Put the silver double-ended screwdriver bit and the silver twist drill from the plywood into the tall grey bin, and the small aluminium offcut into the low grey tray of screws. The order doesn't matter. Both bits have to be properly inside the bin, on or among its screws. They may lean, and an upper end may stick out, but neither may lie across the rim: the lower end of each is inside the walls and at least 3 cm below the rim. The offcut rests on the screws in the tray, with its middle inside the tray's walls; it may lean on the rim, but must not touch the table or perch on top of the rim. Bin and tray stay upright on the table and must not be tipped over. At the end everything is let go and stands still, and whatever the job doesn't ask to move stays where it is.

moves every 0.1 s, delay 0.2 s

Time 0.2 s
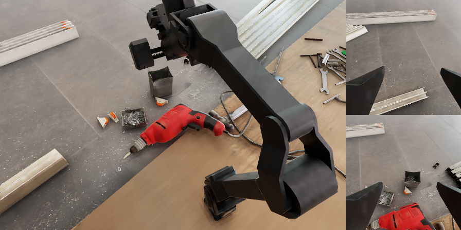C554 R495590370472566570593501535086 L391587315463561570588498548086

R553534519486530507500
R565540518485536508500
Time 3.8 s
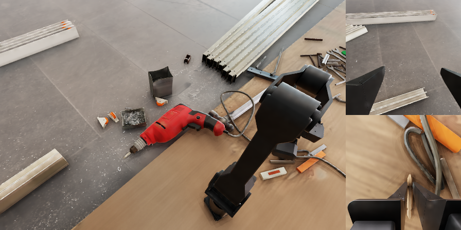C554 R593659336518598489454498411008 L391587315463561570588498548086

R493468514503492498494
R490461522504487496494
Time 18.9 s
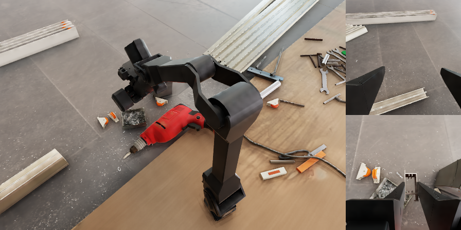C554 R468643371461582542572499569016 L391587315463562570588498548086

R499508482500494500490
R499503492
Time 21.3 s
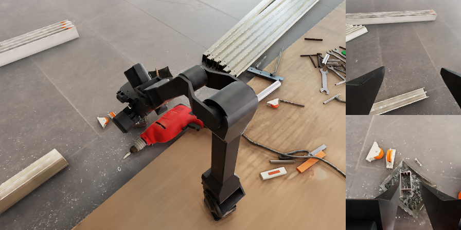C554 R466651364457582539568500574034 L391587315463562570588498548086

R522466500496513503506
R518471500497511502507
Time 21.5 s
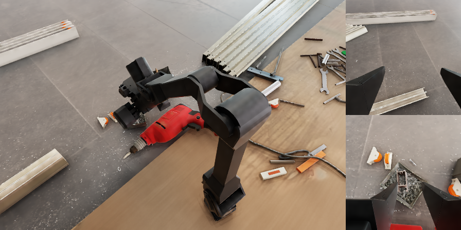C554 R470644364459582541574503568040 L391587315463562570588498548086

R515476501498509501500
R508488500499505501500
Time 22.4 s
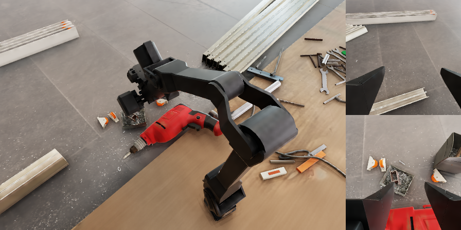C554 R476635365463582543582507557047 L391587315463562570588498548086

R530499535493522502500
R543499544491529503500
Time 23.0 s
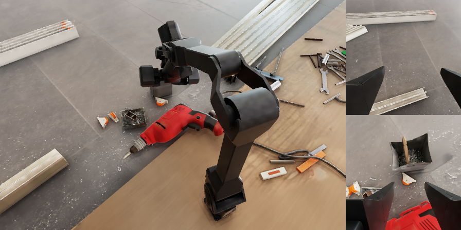C554 R501635388482588543598518504047 L391587315463562570588498548086

R604507535488549507500
R611508524489551508500
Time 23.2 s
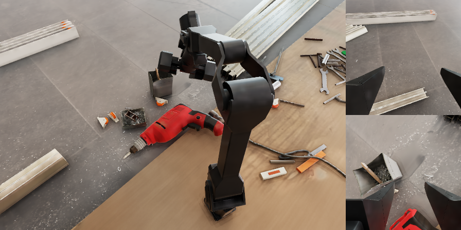C554 R519636397492591540593521470047 L391587315463562570588498548086

R615511512490551508500
R616512499491551508500
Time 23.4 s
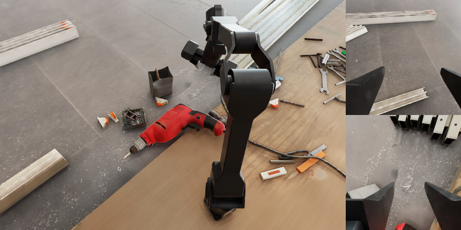C554 R541638402501594534576521438047 L391587315463562570588498548086

R613514486491549508500
R606514475493547507500
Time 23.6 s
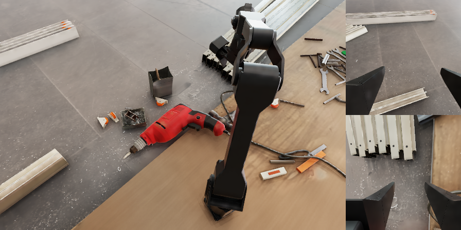C554 R565640402507596526548520414047 L391587315463562570588498548086

R596514466494544507500
R583513462495539506500
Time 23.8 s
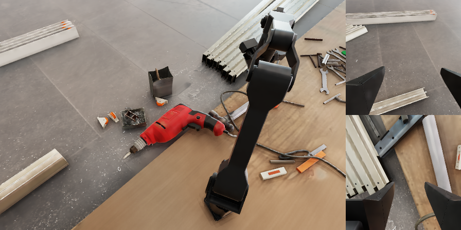C554 R587643397509598518516516403047 L391587315463562570588498548086

R569511462496533505500
R554510465496527504500
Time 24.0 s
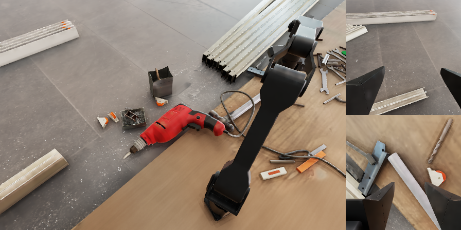C554 R605646389509599511486512402047 L391587315463562570588498548086

R538508472497520503500
R521505483499512502500
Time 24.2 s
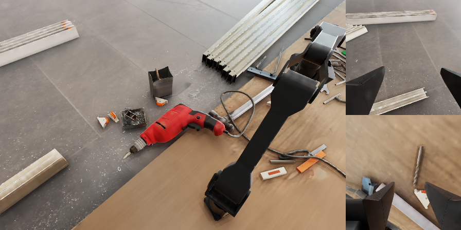C554 R616648381508599507467509406047 L391587315463562570588498548086

R508502494500505501500
R502501499
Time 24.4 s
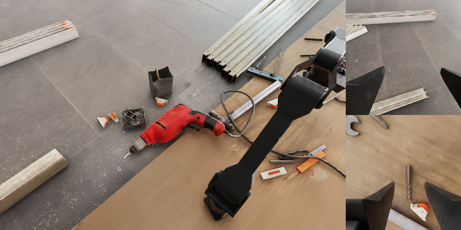C554 R621649377507600504458507410047 L391587315463562570588498548086

hold
hold
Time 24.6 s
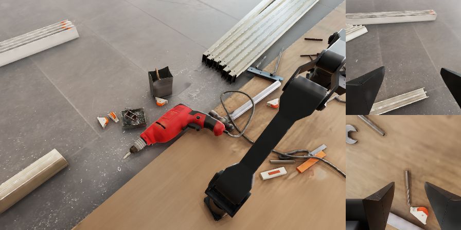C554 R622649377507600504457507410047 L391587315463562570588498548086

hold
R499506501499497500487
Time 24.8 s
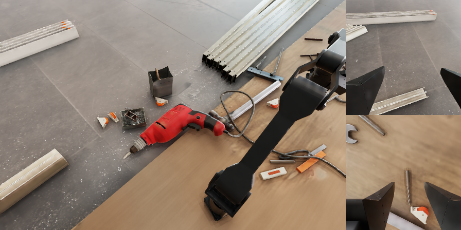C554 R622649377507600504457507410047 L391587315463562570588498548086

R499512502498495500487
R498513502498495500500
R499512503499496500492
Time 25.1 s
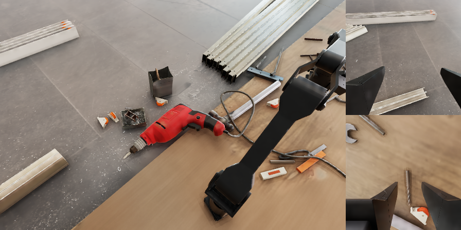C554 R621651377507600504460506409031 L391587315463562570588498548086

R500513502499496500488
R500514502499496500500
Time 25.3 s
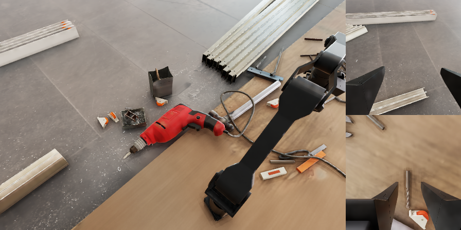C554 R621654378507600503462506408023 L391587315463562570588498548086

R500513501500498500494
R501511501500499500494
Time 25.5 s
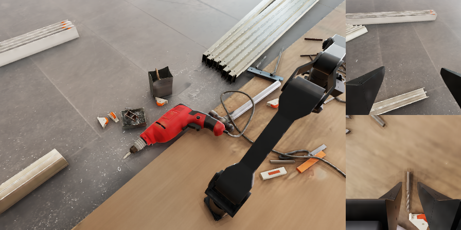C554 R621656378506600503465505406024 L391587315463562570588498548086

R501506500500500500491
R501502500500500500491
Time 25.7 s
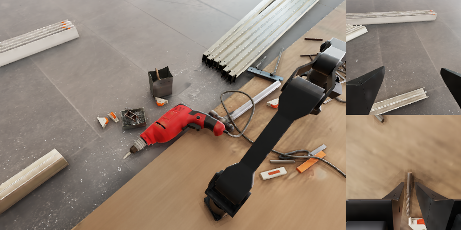C554 R621659378507600503466505406017 L391587315463562570588498548086

hold
R500499500
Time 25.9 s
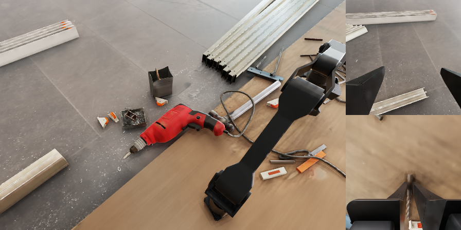C554 R621659378507600503466505406006 L391587315463562570588498548086

R498492501500499500493
R497485501500499499493
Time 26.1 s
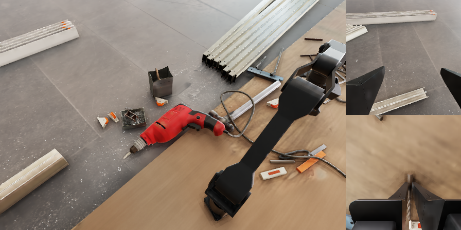C554 R621659378507600503466505406007 L391587315463562570588498548086

R492477506501495498495
R487472511503492497495
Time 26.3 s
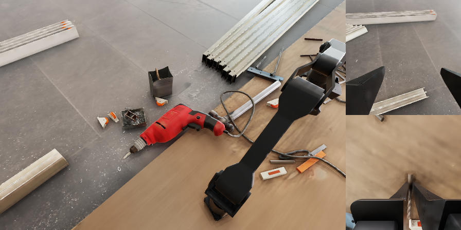C554 R620657379507600503466505406005 L391587315463562570588498548086

R486473512503491497500
R488477510502492498496
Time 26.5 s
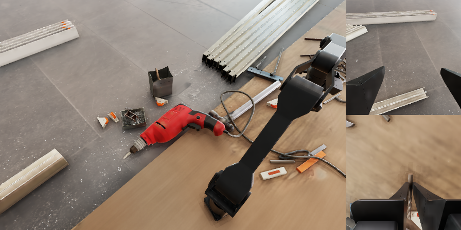C554 R618651381509600505472507404005 L391587315463562570588498548086

R494488505501496499496
R498496502
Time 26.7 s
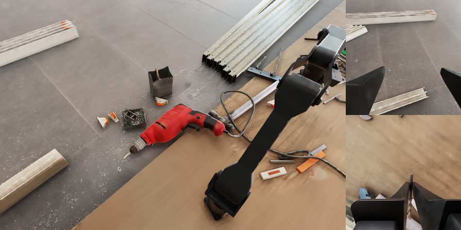C554 R616647383510599507477509403005 L391587315463562570588498548086

hold
hold
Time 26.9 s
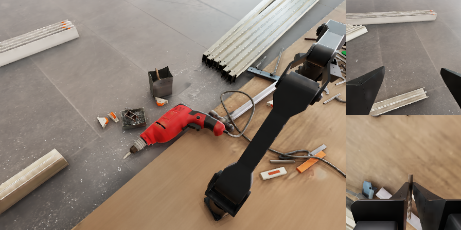C554 R615646384510599508479510403005 L391587315463562570588498548086

hold
hold
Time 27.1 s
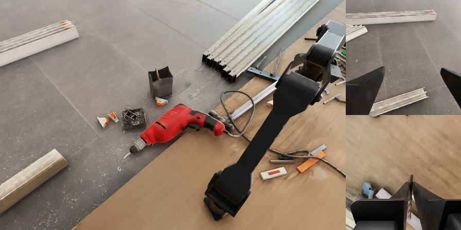C554 R615646384510599507478510403005 L391587315463562570588498548086

R495498504501497499496
R483495514502489497496
R463490527504479495496
R442484539506469492496
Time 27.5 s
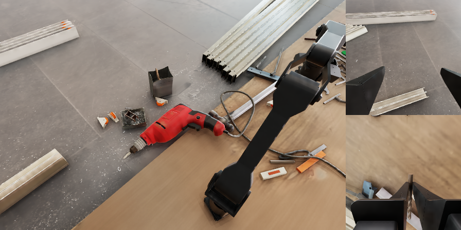C554 R613645386511599509483511402005 L391587315463562570588498548086

R423480543508461489496
R407477541510454487496
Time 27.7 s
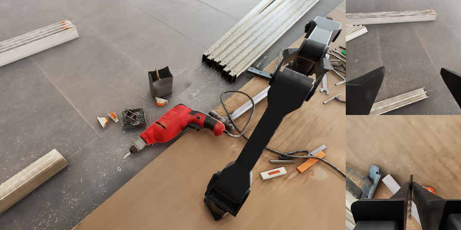C554 R602642393514598516504515401005 L391587315463562570588498548086

R394477533511450486496
R385476522512448485496
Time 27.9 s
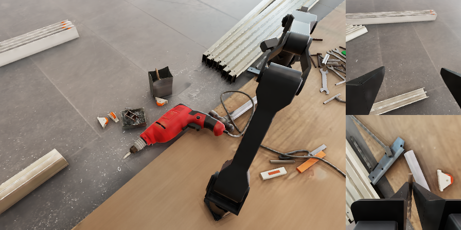C554 R584637403515595527536520409005 L391587315463562570588498548086

R380477509514448484496
R381478495516449484496
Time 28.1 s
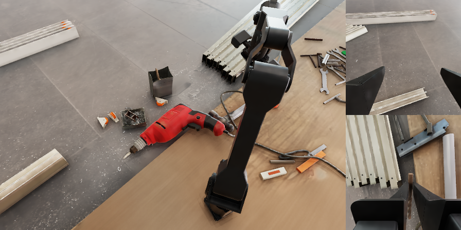C554 R561632408512591540568521430005 L391587315463562570588498548086

R390481482517452485496
R402483472517456487496
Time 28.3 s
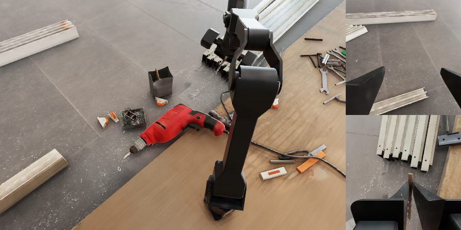C554 R536628409505585553591519462005 L391587315463562570588498548086

R417486467516461488496
R434490467514469490496
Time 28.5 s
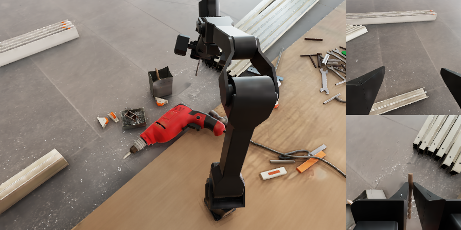C554 R516624404494578562599512494005 L391587315463562570588498548086

R453493473510477493496
R473495483506486497496
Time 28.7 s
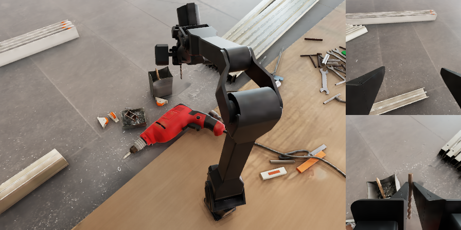C554 R501622397483572567598505520005 L391587315463562570588498548086

R490498493503495499496
R498500498
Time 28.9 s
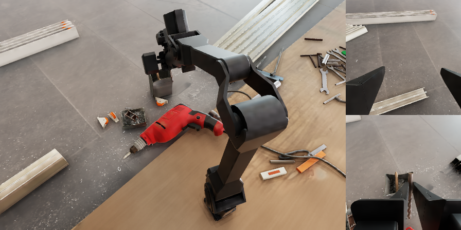C554 R495621393478570568595501530005 L391587315463562570588498548086

hold
hold
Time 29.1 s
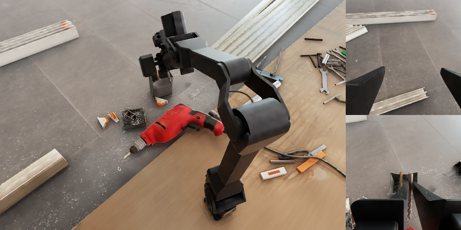C554 R494621393477569569595501531005 L391587315463562570588498548086

hold
hold
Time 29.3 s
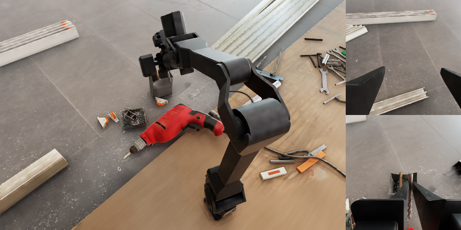C554 R494621393478569569595501531005 L391587315463562570588498548086

R498500504503499501496
R498500508507500502496
R496501511509500503496
R496501513510500504496
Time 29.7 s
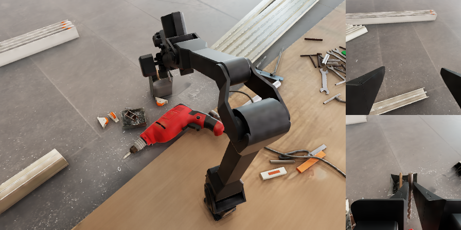C554 R494620395476566572595501531005 L391587315463562570588498548086

R495501513511500504496
R495500512511500504496
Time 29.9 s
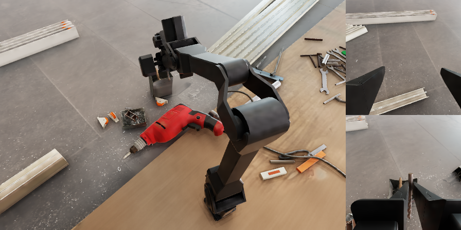C554 R493621397475560576595501531005 L391587315463562570588498548086

R495501512511500504496
R495501512511499504496
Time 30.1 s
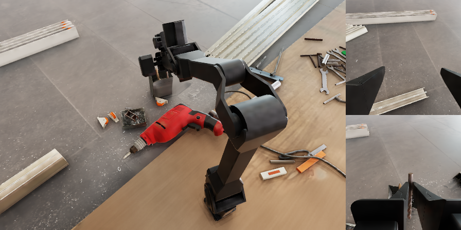C554 R492621400473553581595501531005 L391587315463562570588498548086

R497506510508500503496
R498510508506500503496
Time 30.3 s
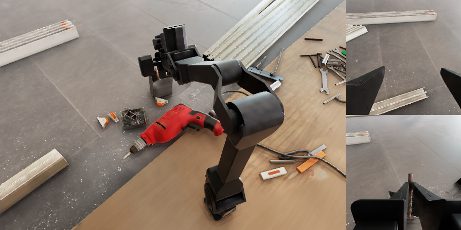C554 R491621403472546584595501531005 L391587315463562570588498548086

R498512505505500502496
R498513503
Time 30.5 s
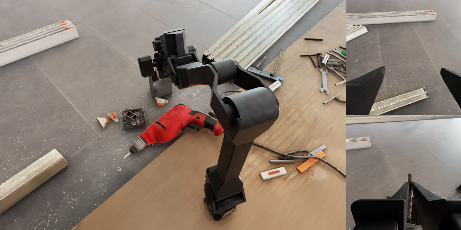C554 R491623404471542586595501531005 L391587315463562570588498548086

R499514501
R500516500
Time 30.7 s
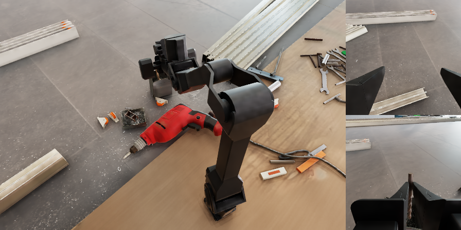C554 R490625405471539587595501531005 L391587315463562570588498548086

R500514501
R500514500
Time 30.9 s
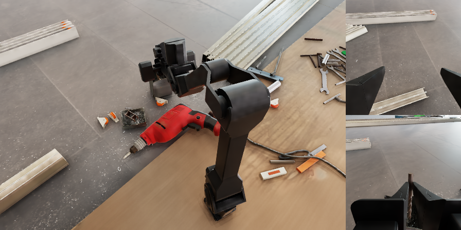C554 R490628405471539587595501531005 L391587315463562570588498548086

R500514500
R500512500
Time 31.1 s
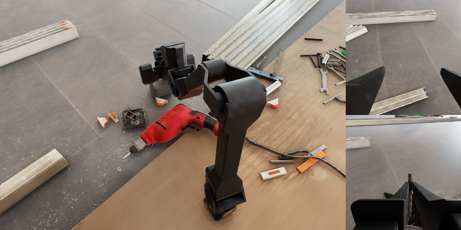C554 R490631405471539587595501531005 L391587315463562570588498548086

R500505500500500500517
R500501500500500500517
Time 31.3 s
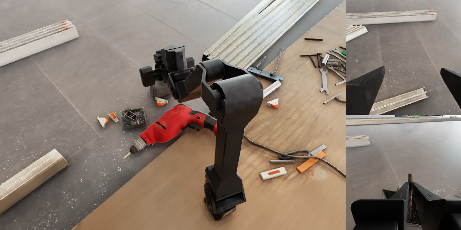C554 R490633405471539587595501531005 L391587315463562570588498548086

R500500500500500500515
R500499500
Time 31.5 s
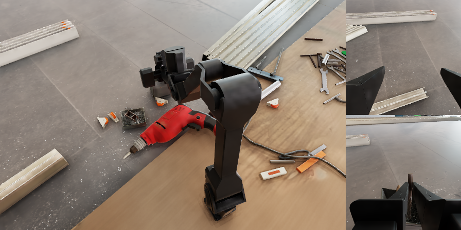C554 R490633405471539587595501531025 L391587315463562570588498548086

R500491499
R500484499
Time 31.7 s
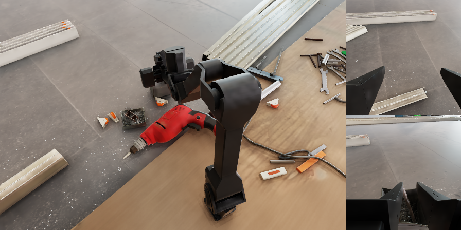C554 R490633405471539587595501531022 L391587315463562570588498548086

R502474495500500500514
R504468491500500500514
